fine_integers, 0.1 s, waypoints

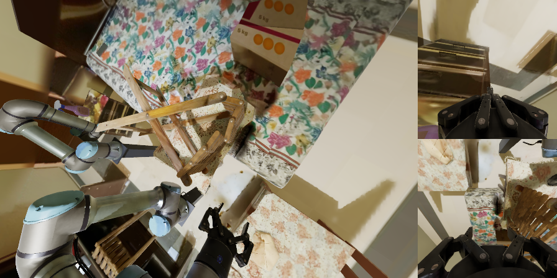R 372 -584 1004, 47 2 -88, 2 100 3, 87. L -91 826 458, -20 51 -84, -93 -36 0, 0. Camera 555 -513 1458, -6 28 -96, 54 -80 -27
37186,-58378,100399,423,26481,366,8737,-9128,82588,45758,-22593,15509,6719,0

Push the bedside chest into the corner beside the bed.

37186,-58377,100400,423,26480,366,8738,-9011,82103,45803,-22617,15528,6704,0
